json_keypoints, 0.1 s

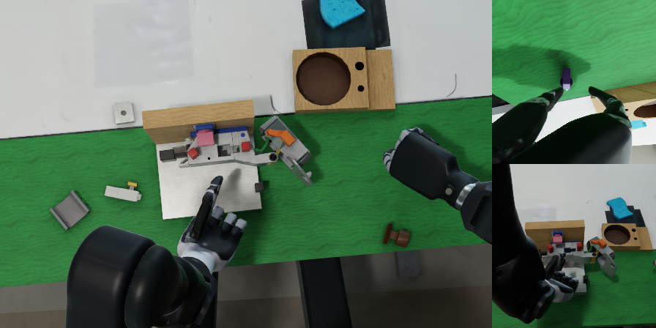R 459 -263 48, 48 -14 -87, 31 95 2, 33, tips 6 94 173, 8 146 187, -6 94 121, -25 98 124, -43 98 120. L 420 59 154, 96 -30 0, 1 3 -100, 22, tips 5 116 163, 5 163 167, 14 113 108, 34 116 106, 51 119 104. Camera 306 23 1218, 13 -1 -99, -5 -100 0
{"right": {"points": [402.0, -246.0, 151.6, 451.2, -287.7, 47.0, 467.7, -237.6, 48.1], "thumb": [6.5, 94.5, 172.7], "index": [8.0, 145.6, 187.4], "middle": [-6.4, 94.3, 120.6], "ring": [-24.6, 97.7, 123.7], "little": [-42.9, 98.4, 120.0]}, "left": {"points": [305.9, 94.1, 153.9, 420.7, 59.1, 133.1, 420.3, 58.0, 175.3], "thumb": [4.7, 115.6, 163.0], "index": [5.2, 163.4, 167.5], "middle": [13.9, 112.7, 108.3], "ring": [34.5, 115.7, 106.2], "little": [51.2, 119.4, 104.3]}}

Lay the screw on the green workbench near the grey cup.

{"right": {"points": [408.3, -256.3, 139.7, 457.0, -299.4, 35.4, 473.5, -249.2, 35.8], "thumb": [6.5, 94.9, 172.5], "index": [8.0, 145.0, 187.3], "little": [-42.9, 98.4, 119.9]}, "left": {"points": [306.0, 94.2, 154.1, 420.8, 59.3, 134.2, 420.4, 58.3, 174.4], "thumb": [4.7, 115.4, 163.1], "index": [5.2, 163.6, 167.5]}}
